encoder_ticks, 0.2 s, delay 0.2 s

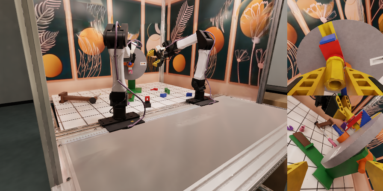R joints 5 83 66 -23 -64 -78, 345 -136 278, 29 91 -28, 77 -4 64, 92. L joints -36 81 49 32 -2 18, 375 39 305, 83 -56 0, -53 -79 -32, 26. Camera -667 608 328, 80 -54 -26, -55 -83 0
2101,2987,2802,1791,1319,1162,92,1637,2971,2605,2416,2023,2257,26

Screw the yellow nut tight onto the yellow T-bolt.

2105,2965,2786,1790,1350,1195,80,1637,2970,2605,2416,2022,2257,53
